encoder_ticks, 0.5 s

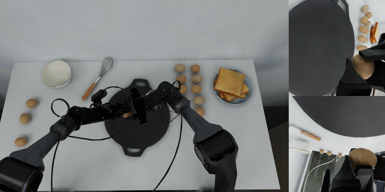R joints 25 118 -84 54 56 67, 338 31 119, -11 73 -68, -95 -27 -14, 50. L joints -20 101 -54 -80 34 31, 343 39 118, 30 -70 -65, 8 -66 75, 40. Camera 67 -48 985, 36 1 -93, -2 -100 -1
2337,3387,1089,2664,2691,2808,50,1819,3192,1434,1137,2431,2404,40

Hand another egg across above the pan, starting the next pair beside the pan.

2337,3385,1104,2668,2680,2794,45,1816,3190,1434,1139,2427,2405,59
